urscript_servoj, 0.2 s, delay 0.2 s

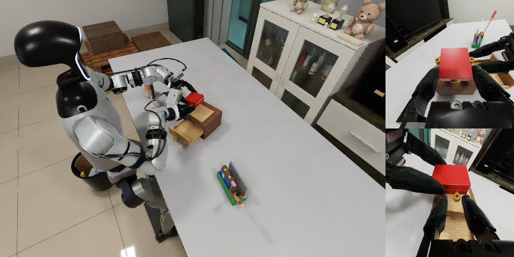R joints -30 -17 46 -18 46 48 -51, 351 24 132, 91 28 -30, 36 -89 27, 25. L joints -35 35 -20 23 -21 8 -56, 376 68 148, 42 -87 -27, -91 -39 -14, 56. Camera 63 -555 719, 31 59 -74, 89 -46 0
servoj([-0.5276, -0.2997, 0.8033, -0.3118, 0.8006, 0.8303, -0.8949]) # right
rq_move(174) # right
servoj([-0.6054, 0.6125, -0.3445, 0.4098, -0.3641, 0.1343, -0.9715]) # left
rq_move(72) # left

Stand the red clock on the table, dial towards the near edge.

servoj([-0.5374, -0.3001, 0.7954, -0.3058, 0.8010, 0.8315, -0.8938]) # right
rq_move(173) # right
rq_move(206) # left
